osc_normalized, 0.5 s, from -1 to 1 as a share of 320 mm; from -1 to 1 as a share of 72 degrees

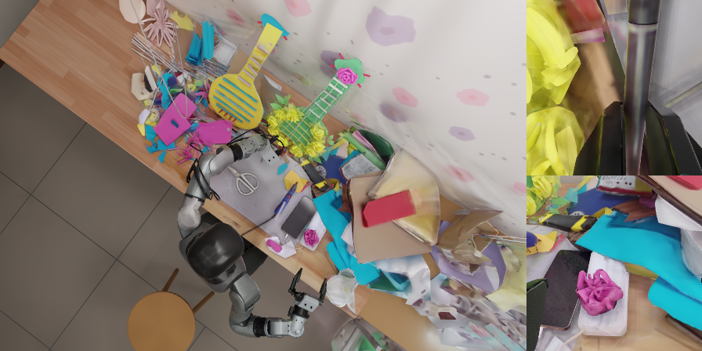R 175 -274 185, 88 40 -26, 40 -91 -6, 82. L 386 187 22, 29 -4 -96, -94 15 -29, 11. Camera 219 21 1373, 5 6 -100, 74 -67 0

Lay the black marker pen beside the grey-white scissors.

[0.000, 0.000, 0.000, 0.000, 0.000, 0.000, -1.00, -0.024, -0.063, 0.031, 0.000, 0.000, 0.000, 1.00]
